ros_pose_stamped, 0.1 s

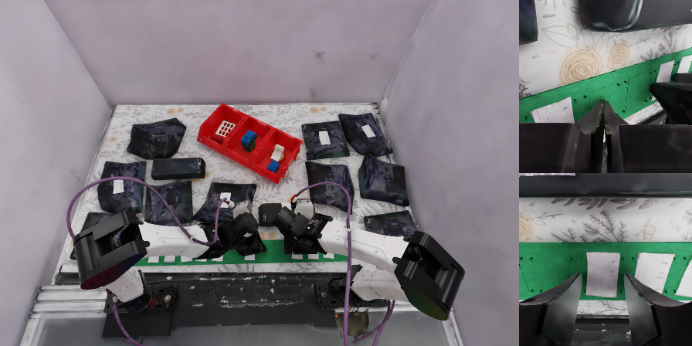R 141 -160 18, 35 0 -94, 0 -100 0, 44. L 144 -52 17, 33 -54 -77, 0 -82 57, 0. Camera -126 -34 912, 52 -1 -85, -2 -100 0
right_pose: {position: {x: 0.1406, y: -0.1603, z: 0.0182}, orientation: {x: -0.984, y: 0.001, z: -0.176, w: 0.002}}
right_gripper: {position: 0.0436}
left_pose: {position: {x: 0.1443, y: -0.0520, z: 0.0175}, orientation: {x: 0.940, y: 0.052, z: 0.160, w: 0.295}}
left_gripper: {position: 0.0000}

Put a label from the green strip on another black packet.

right_pose: {position: {x: 0.1388, y: -0.1602, z: 0.0172}, orientation: {x: -0.986, y: -0.005, z: -0.167, w: -0.005}}
right_gripper: {position: 0.0272}
left_pose: {position: {x: 0.1427, y: -0.0474, z: 0.0097}, orientation: {x: 0.946, y: 0.051, z: 0.157, w: 0.280}}
